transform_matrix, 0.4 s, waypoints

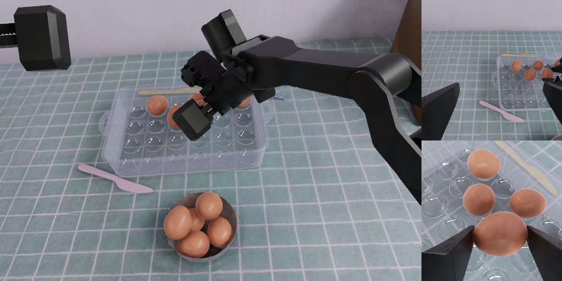R 514 91 63, 42 50 -75, 77 -64 0, 50. L 362 290 313, 77 1 -64, 1 -100 0, 86. Camera -1 30 534, 67 7 -74, 1 -100 -8
right matrix: 0.478 0.771 0.421 0.514 0.583 -0.637 0.503 0.091 0.656 0.005 -0.754 0.063; gripper: 0.050
left matrix: 0.639 0.010 0.769 0.362 0.007 -1.000 0.007 0.290 0.769 0.001 -0.639 0.313; gripper: 0.086

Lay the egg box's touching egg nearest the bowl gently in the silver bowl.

right matrix: 0.475 0.773 0.421 0.504 0.585 -0.635 0.505 0.085 0.658 0.006 -0.753 0.095; gripper: 0.045
left matrix: 0.638 0.010 0.770 0.362 0.007 -1.000 0.007 0.290 0.770 0.002 -0.638 0.313
